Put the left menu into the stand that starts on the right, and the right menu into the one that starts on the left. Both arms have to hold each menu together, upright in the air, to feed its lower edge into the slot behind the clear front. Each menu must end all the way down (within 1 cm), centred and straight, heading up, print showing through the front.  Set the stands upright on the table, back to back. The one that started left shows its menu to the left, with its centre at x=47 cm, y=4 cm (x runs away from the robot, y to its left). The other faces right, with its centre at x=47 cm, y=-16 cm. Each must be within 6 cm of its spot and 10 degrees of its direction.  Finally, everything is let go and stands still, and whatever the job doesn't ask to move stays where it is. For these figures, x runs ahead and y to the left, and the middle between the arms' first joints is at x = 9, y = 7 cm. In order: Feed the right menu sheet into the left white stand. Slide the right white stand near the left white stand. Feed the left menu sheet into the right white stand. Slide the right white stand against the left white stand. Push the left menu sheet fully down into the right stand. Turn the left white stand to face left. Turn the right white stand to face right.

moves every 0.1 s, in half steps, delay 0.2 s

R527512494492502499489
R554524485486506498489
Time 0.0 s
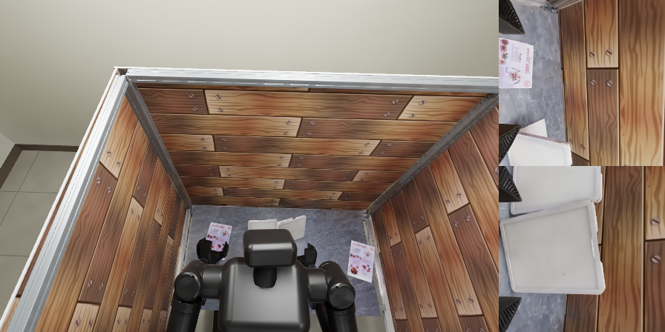C560 R569869338487557581599503514103e585781216 L462847339516561578598498482103e441771211

R568526485485506496491e550490508
R539516490489504498500e552490510
R541516489489502498488
R548524484486506502489
R568528483486508498491
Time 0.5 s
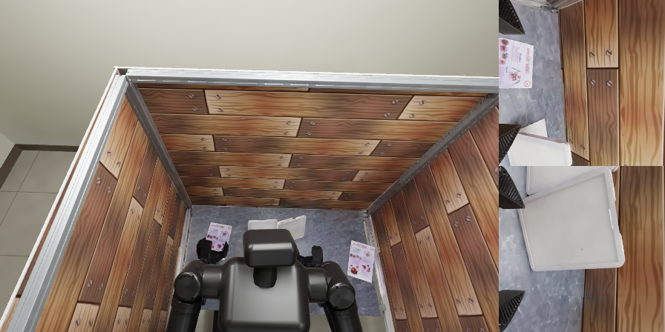C560 R580874335491566575600504509092e592780217 L462847339516561578598498482103e441771211

R541516491491504497500
R541516493492504499488e526498510
R555526487486508502489e529498514
R572530484484508499491
R541514493492504499500
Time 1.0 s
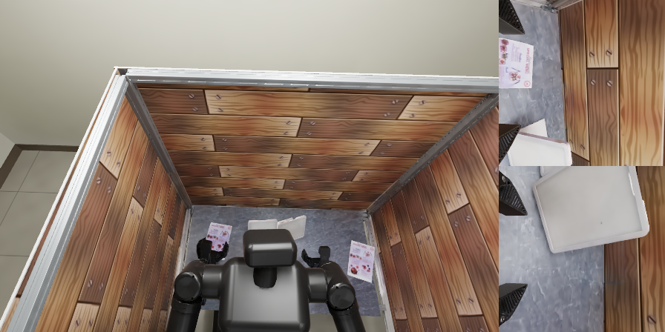C560 R591880331494574567600506502077e597780219 L462847339516561578598498482103e441771211

R541516493492506499488
R552526485486508502488
R568528485484510501491
R546514495492506499500
R544514495492506499488
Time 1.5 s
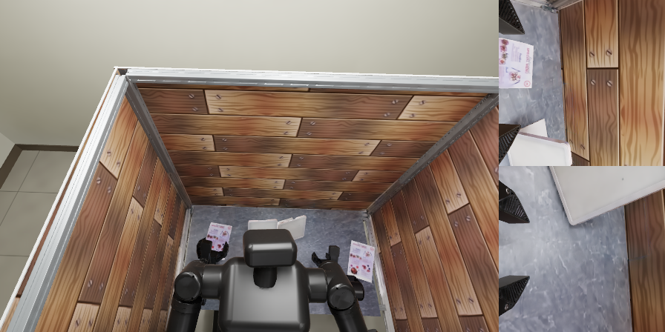C560 R604887327497582558600507495062e601780222 L462847339516561578598498482103e441771211

R554524485486508502489
R568526485484510501491
R544514495492506499500
R544512495492506499488
R556520485486510502489
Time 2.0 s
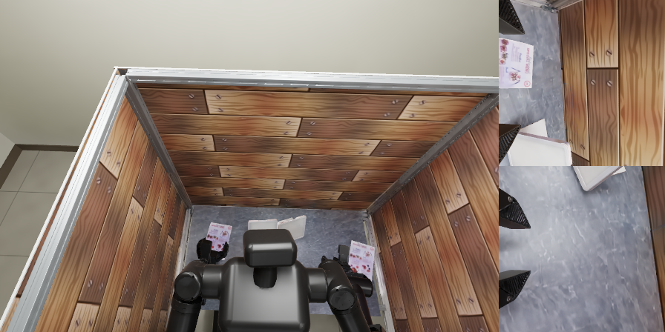C560 R617893323500588548599507487051e605782227 L462847339516561578598498482103e441771211

R573522486484512501491
R544512497490506500500
R544508497490506500488
R557514487484508503489
R569514487484510501492
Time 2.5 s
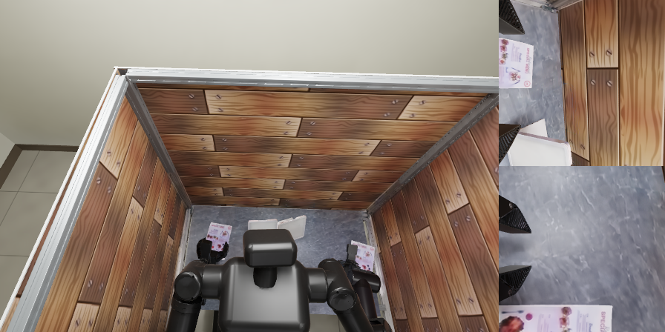C560 R629898319502593538598506479038e609784233 L462847339516561578598498482103e441771211

R546506497492506499500
R534502498492504499500
R535502492490506500500
R536498498491504497500
R530500497491504497500
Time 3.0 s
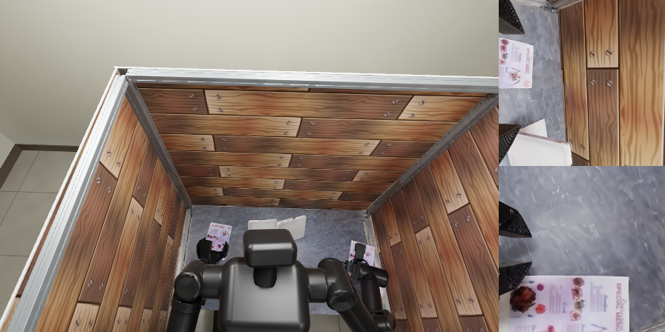C560 R640901315503596526596504473029e613784240 L462847339516561578598498482103e441771211

R524500498494504499500
R518500499
R516500499496502499500
R516500497
R514500502496502501500
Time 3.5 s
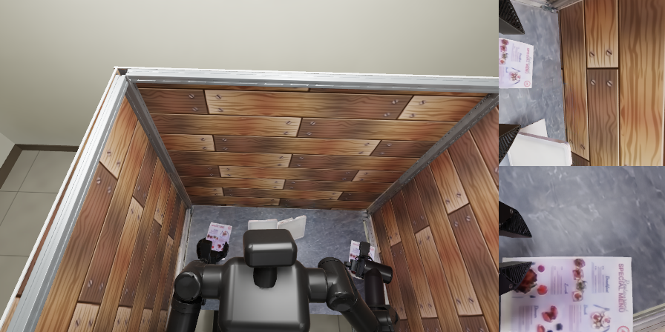C560 R647901313505598520595501469029e616784244 L462847339516561578598498482103e441771211

R514500498494502501500
R509498503
R503500504
hold
hold
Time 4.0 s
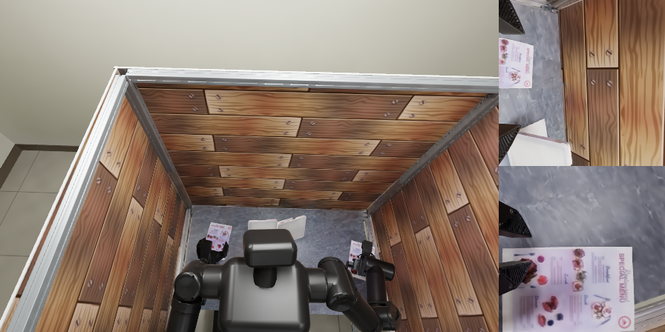C560 R650901313505598517595500468029e617785247 L462847339516561578598498482103e441771211

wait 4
R500528500
R500556500500498500500
R493554497
R492538499
R496520503
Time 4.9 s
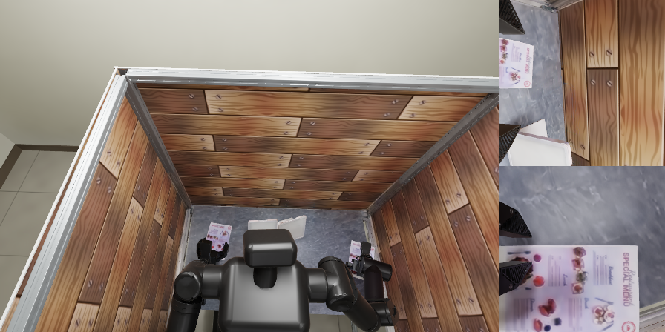C560 R650907313505598517595500469029e616786251 L462847339516561578598498482103e441771211

R496512501
R498504500500500500471
R496502499500500500471
R498502500500500500480
R500502498500500500492
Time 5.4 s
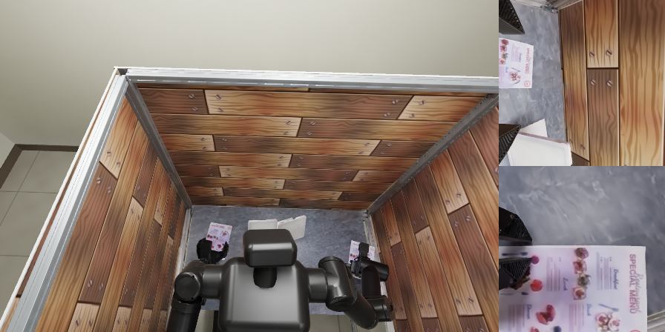C560 R650911313505598517595500469014e615788253 L462847339516561578598498482103e441771211

R498502498500500500492
R498502498500500500492
R498494498
R498488498
R478492479500494500492
R459496462500486500492
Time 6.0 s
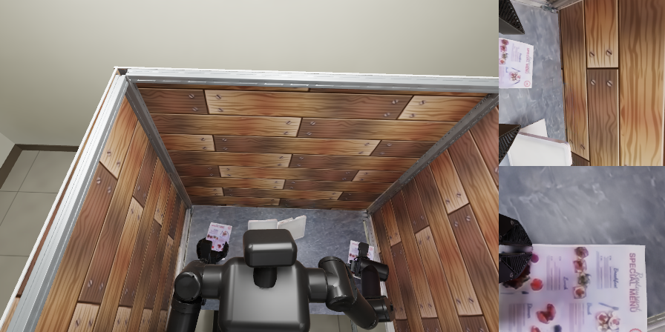C560 R649911313505598517595500469009e615788252 L462847339516561578598498482103e441771211

R447502446500482500492
R446502444500482498492
R442504443498482500492
R445504448498484500492
R466502465498490500492
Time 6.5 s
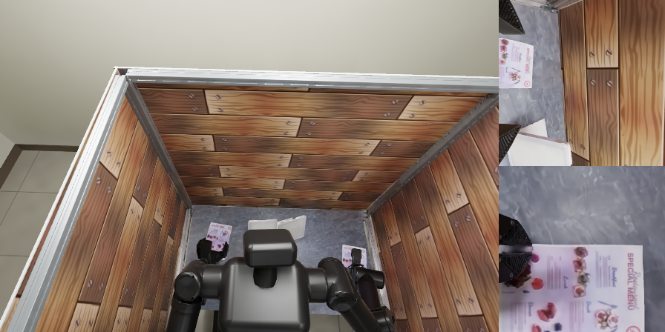C560 R638910304504598518598500482009e614785241 L462847339516561578598498482103e441771211

R471502472498492502492
R474500476500490500492
R471500472500490500492
R476500476500492500492
R486500486
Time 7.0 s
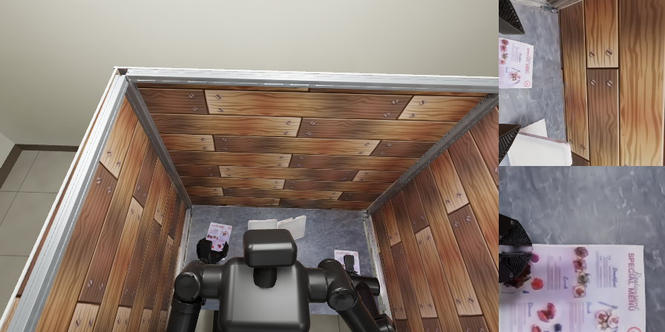C560 R630910296502598518600500491009e613782234 L462847339516561578598498482103e441771211

R495500495500498500522
R500500500500500500522
R500500500500500500518
R500500500500500500507
hold
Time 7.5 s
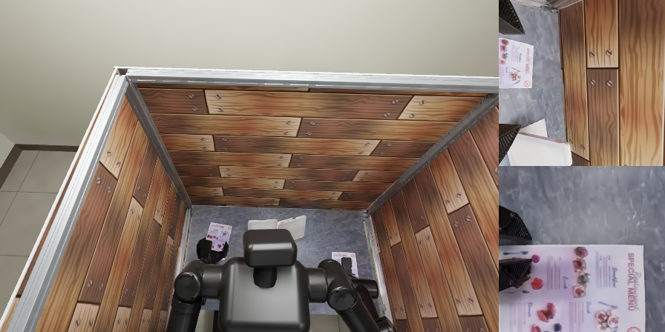C560 R627910294501598518600500494025e612780232 L462847339516561578598498482103e441771211

hold
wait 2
R500482500
R500462500
R506470501
R506490499
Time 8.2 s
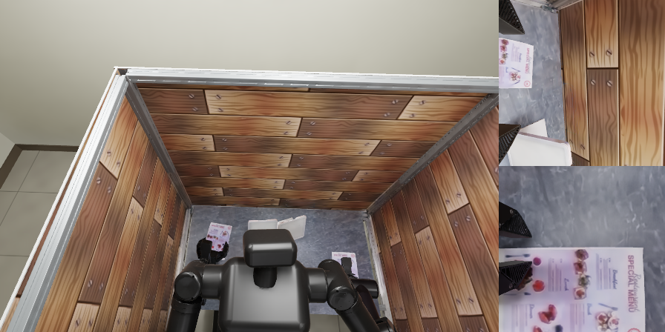C560 R626908294500598518600501494029e612780231 L462847339516561578598498482103e441771211

hold
hold
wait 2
R520502525502500500500
R538506548506500499500
R540504556508500499500
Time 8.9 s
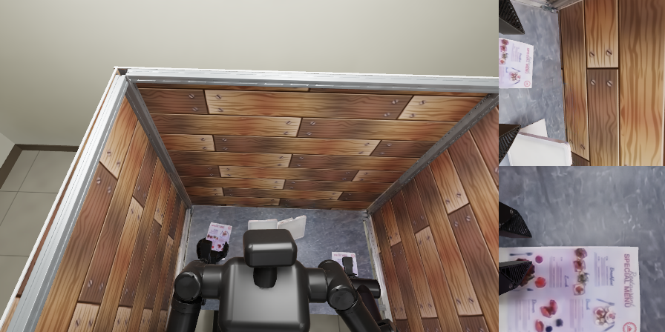C560 R627906294501598518600500494029e613778231 L462847339516561578598498482103e441771211

R541502550
R549498551
R551494550
R550490547500498498500
R554490544498498500500
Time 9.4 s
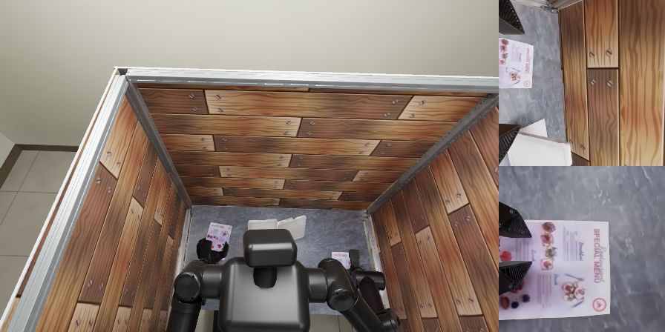C560 R638907306501598521600500493029e617781240 L462847339516561578598498482103e441771211

R552488544498498500500
R552486544496500499500
R550486545
R548486545498500498500
R529492528
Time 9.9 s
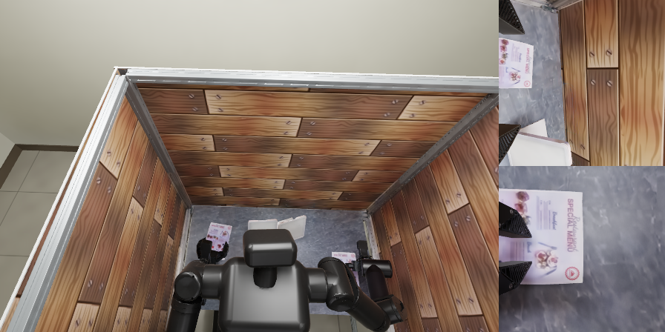C560 R651904315501598518600500494029e622781251 L462847339516561578598498482103e441771211

R520492525
R518494523
R520492525
R516494522
R515496516
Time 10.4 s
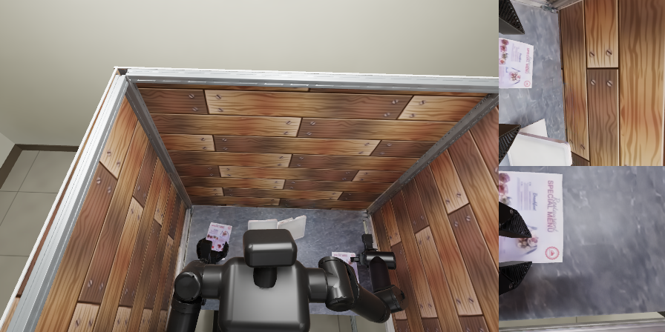C560 R658902322501599517600500494029e625781259 L462847339516561578598498482103e441771211

R511496516
R510496515
R510496515
R510496513
R508496513
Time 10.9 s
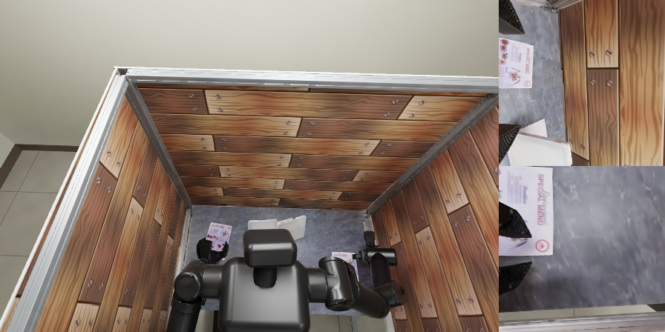C560 R661901325501599517600500494029e625781263 L462847339516561578598498482103e441771211

R505498507
R501498504
hold
hold
hold
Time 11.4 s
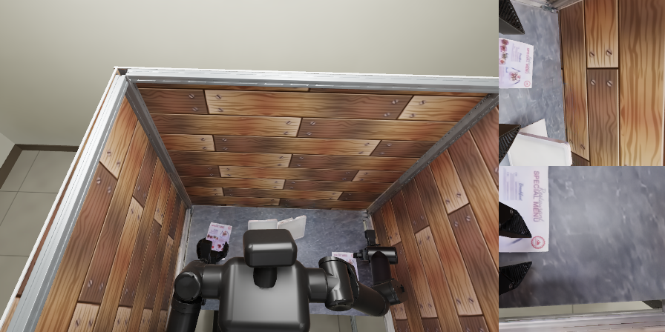C560 R662901327501599517600500494029e625781266 L462847339516561578598498482103e441771211

hold
R500518500
R500532500
R494536501
R494528503
R496520503
R496516503
R496516503
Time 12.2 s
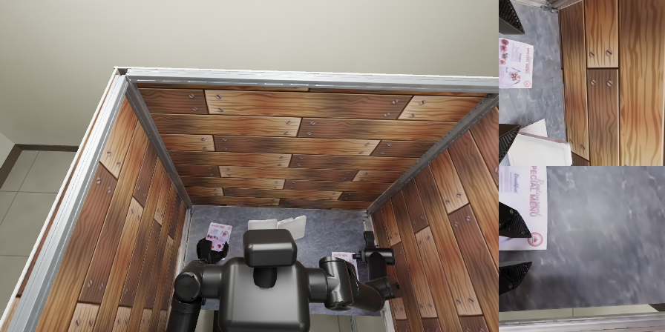C560 R663907327502599517600499494029e623784270 L462847339516561578598498482103e441771211

R494516503
R494516503
R494510503
R494508503
R496508503
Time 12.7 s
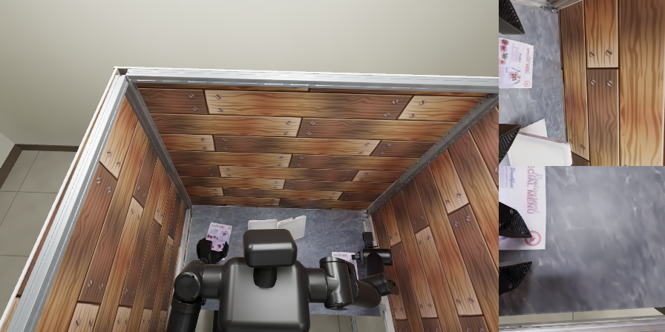C560 R663911327502599517600499494029e621785273 L462847339516561578598498482103e441771211

R496506503502500502471
R496504503502500502471
R500502500500500500480
R498504498500500500492
R498504498500500500492
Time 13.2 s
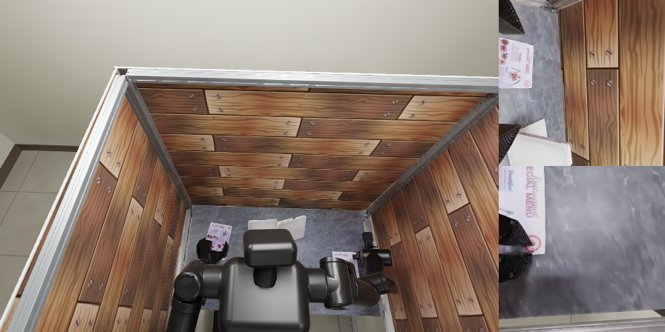C560 R662912327501598518600500494009e620786275 L462847339516561578598498482103e441771211

R498502498500500500492
R498502498
R498504498
R498504498
R498502498
R497502496
R497502496
R497504496
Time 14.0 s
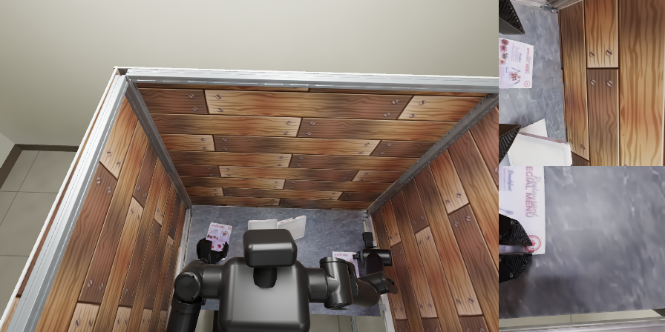C560 R662912327501598518600500494009e620786274 L462847339516561578598498482103e441771211

R498502498
R498502498
R498502498
R498502498
R498502498
R498502498
R496474499507488493492 L521496519505506493500
R494446499516476485492 L545494537512512484500
R496430488520472485492 L550490545514514484500e452532540
R491430485520472485492 L544492544514514486500e442530544
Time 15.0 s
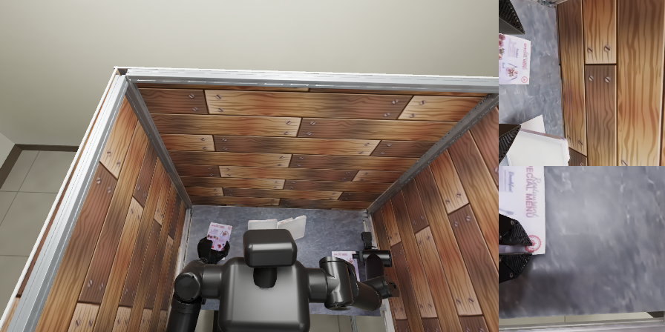C560 R662908329503597523600497500009e622784269 L465847341520558579598494479103e440772213

R494456487511482490492 L529494528509512492500
R489456492509484494492 L526496522507510493500
R485438507517480491492 L533492527510514488500
R488444502515482493492 L526494524509510490500e474518529
R483448497513484496492 L520492521509510492500e474514529
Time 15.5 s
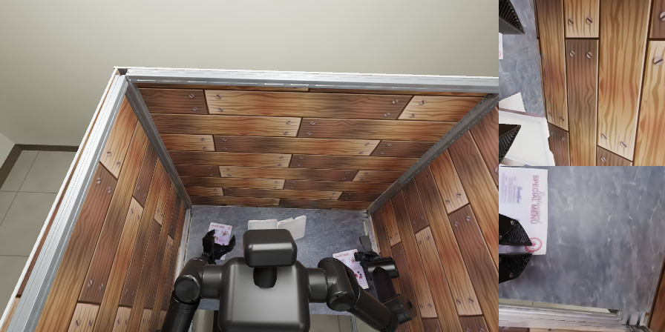C560 R659893329507592539597485518009e627774248 L475845349535547581594486468103e433778220

R480438503515482493492 L526490520511514492500
R477436506515480493492 L522492521509512492500
R475438506515482495492 L519490519509510492500
R471436509516484497492 L519490517511510492500
R469436509516484497492 L519490515509512492500
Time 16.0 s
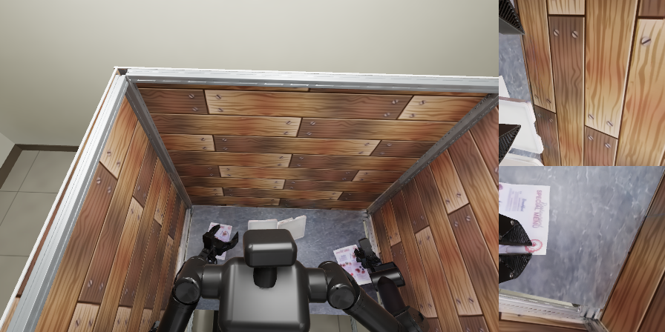C560 R654878331504585553592476530009e629765237 L481842354547537580588482457103e429783226

R481458505510488498492 L512494510505508495500
R479460506510490498492 L510492511507508495500
R468446513514488500492 L514492510507512493500
R462436516516486501492 L514490514509512494500
R475458508510490500492 L510490513508508497500
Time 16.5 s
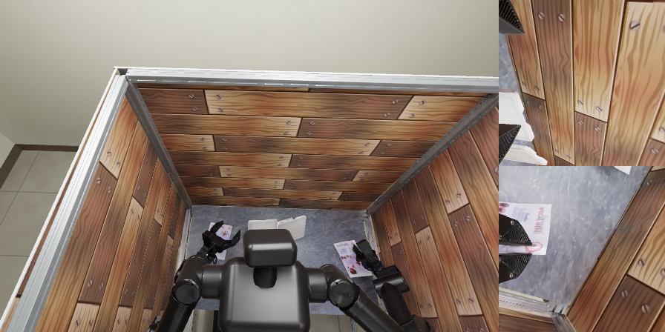C560 R647864334499577563588470538009e628758230 L485840357556528578583479448103e429786231

R473460508510492500492 L510492509506508497500
R464448516514490502492 L510488509507510495500
R459438519516488501492 L512486510509512494500
R473460510510492500492 L507490507506508497500
R469462511509492503492 L505490507506508497495
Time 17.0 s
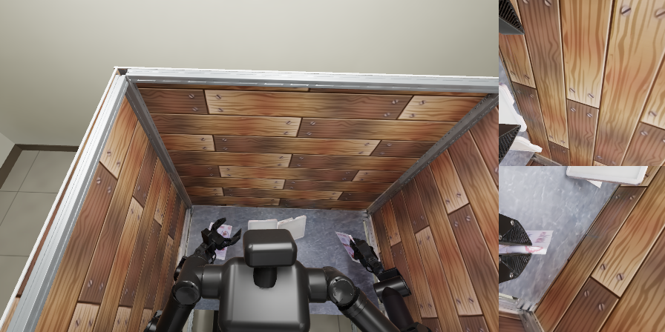C560 R639851337492569572584466542009e626754225 L488837359564520574577479439103e427788235

R460450517513490504492 L509486505507512495495
R453440522515488504492 L508486509509514494500
R469462511509492503492 L505490507508510497500
R468462513511494502492 L503490508506508497500
R458452517513492504492 L507484503507512495500
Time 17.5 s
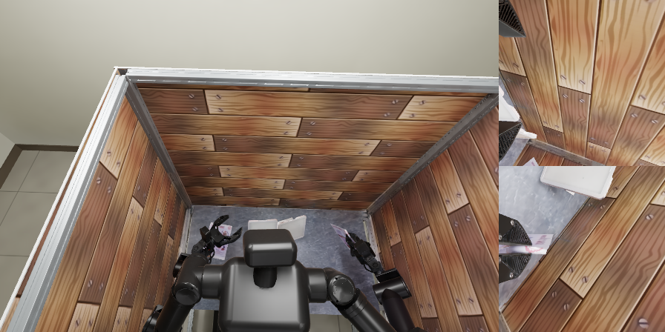C560 R630840341484561578581463545009e624752222 L490834360572513568569481431098e426791240

R449444521515490506492 L507482505509514494500
R468462513511494502492 L503490506506508497500
R466464514509494503492 L503490506506508499500
R454454518511492504492 L505484503508512497500
R447446521515490506492 L503480506507514495500
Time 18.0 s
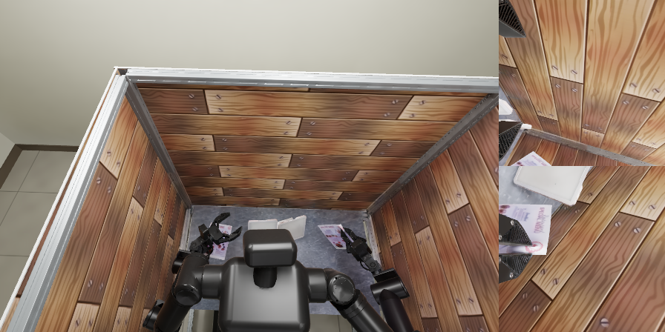C560 R621830345478552582580461546009e623752219 L491831360578506562562482424098e425792245

R464464514511494504492 L503488504506510497500
R464466516509496505492 L503486504506508499500
R451458520511494506492 L504482501508512497500
R441450522513492508492 L503480504507514495500
R460466515509494505492 L501488504506510497500
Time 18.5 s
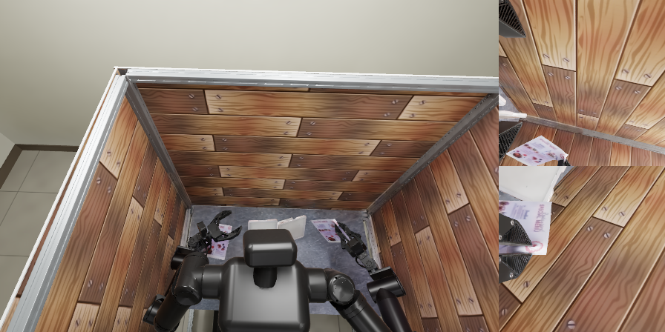C560 R610819349471543586579460547009e622752219 L493827360584500554553485417098e424794249

R458466515509494505492 L501486504506510497500
R446460519511494508492 L500482502506512497500
R437454522514492510492 L501478504508514497500
R458468515509494505492 L501484504506510497500
R456470515509496505492 L501484504506508497500
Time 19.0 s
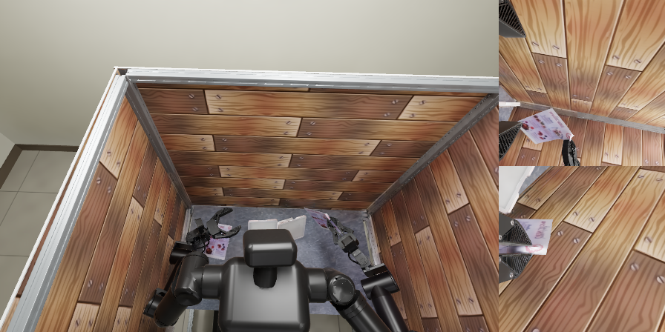C560 R598810353464533588579460547009e621754219 L493822360590494544543488410098e422795255

R442464520511494508492 L500480500508512497500
R431458521514492510492 L500478502508514497500
R454470516509494505492 L499484504504510497500
R451474512507494505492 L498482502504510497500
R440470516510494509492 L500480500506512497500
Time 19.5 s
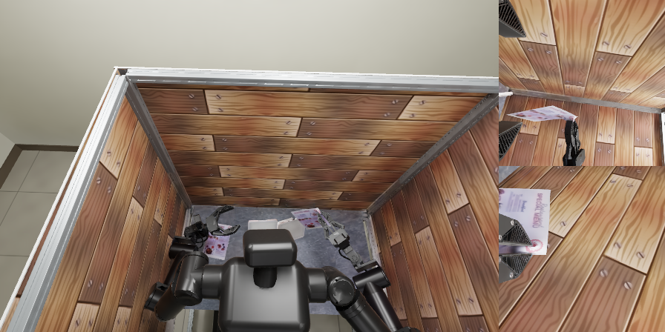C560 R586802357459523588579460547009e621758221 L493818360594489534533491406098e422796261

R428464518512492510492 L500476502508514497500
R450474514507494507492 L500484502506510497500
R449478512507494507492 L499482504506510497500
R437478514510494509492e495534519 L498478500505514495500
R425474514510492511492 L498474502505514495500
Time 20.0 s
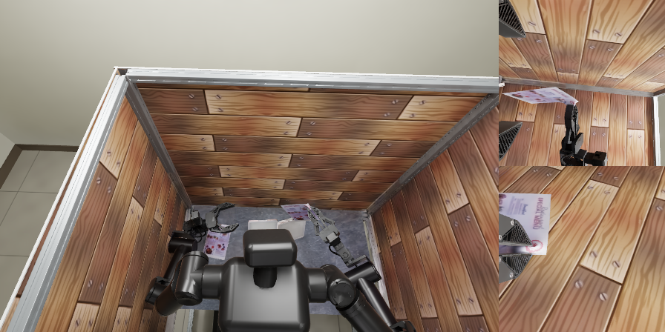C560 R573796360455514588579462547009e622762225 L493813360596485523523494403098e421796266

R449478512505494507492 L499484504504508497500
R447486509505494507492 L499482504506510499500
R433488509506492509492 L500478500506514497500
R423490511504490512492 L498472502505514495500
R449490508503494508492 L498482502504508497500
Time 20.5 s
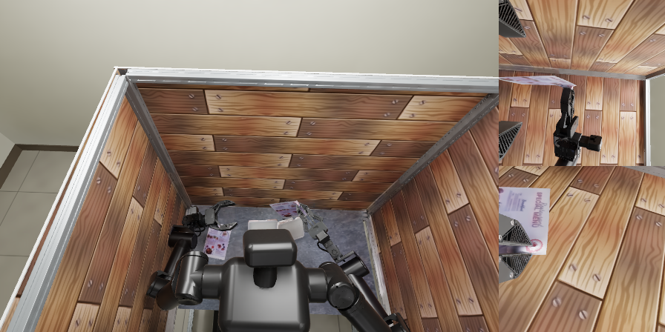C560 R558793363449506586579464549009e620770230 L493808359598481511511498401098e421797271

R450498506503494508492 L499492504
R438508504502492510492
R432508503500490512492
R450502502501492508492
R459508499499494506492
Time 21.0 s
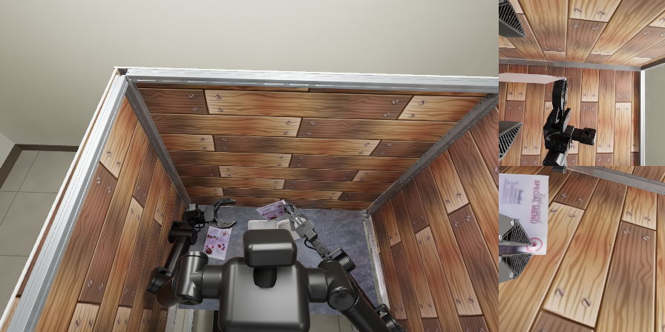C560 R543794364444500583579470554009e617778236 L493805360598479506507500400098e421796275

R463514498497494507492
R467514497497494507492
R473510498499494504492
R477508498499494504492
R484506499
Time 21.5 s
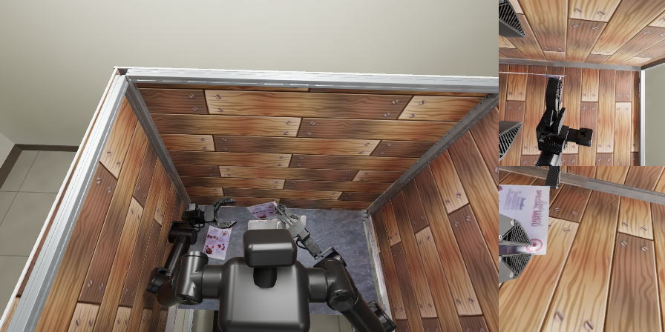C560 R533797364439499580577476558009e613784239 L493805360598479506507500400098e421796275

R486504498
R486504498500498502492
R486504498498496502492
R486504498
R490500500500498502492
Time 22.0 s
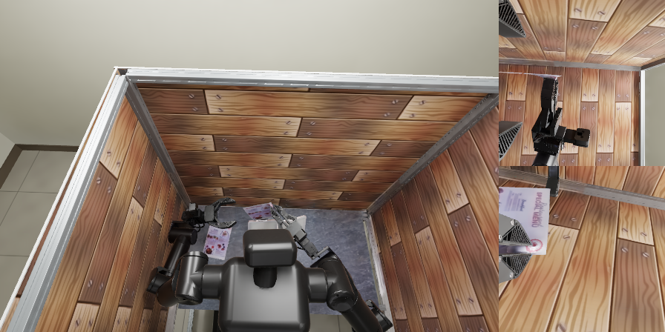C560 R529799363437498578576478561009e611786240 L493805360598479506506500400098e421796275

R496500501
hold
hold
R498496498
R498496498
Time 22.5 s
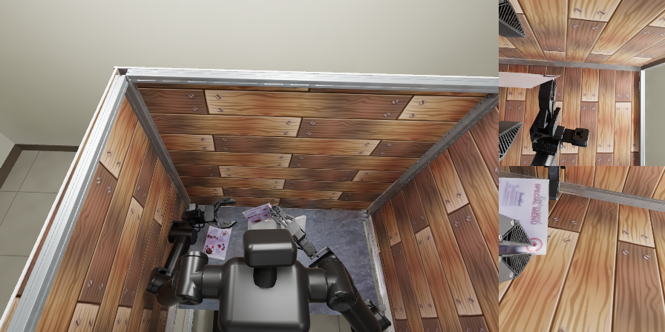C560 R528800363437498577576479561009e611787241 L493805360598479506506500400098e421796275

hold
hold
hold
hold
hold
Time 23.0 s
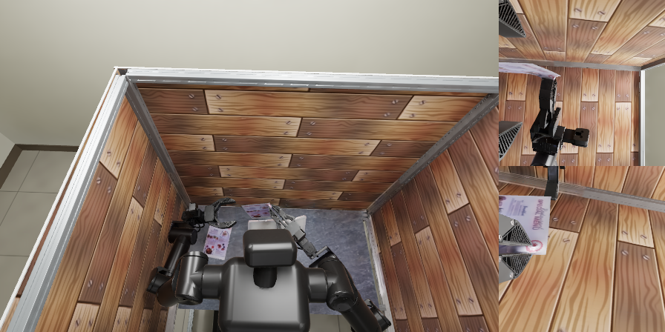C560 R528800363437498577576479562009e611787241 L493805360598479506506500400098e421796275

hold
hold
hold
hold
hold
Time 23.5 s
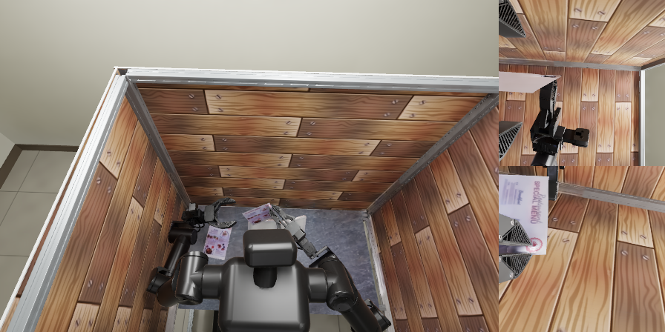C560 R528800363437497577576479562009e611787241 L493805360598479506506500400098e421796275

hold
hold
L531494501500500500493
L559488502500500500493
L565484502502502498495
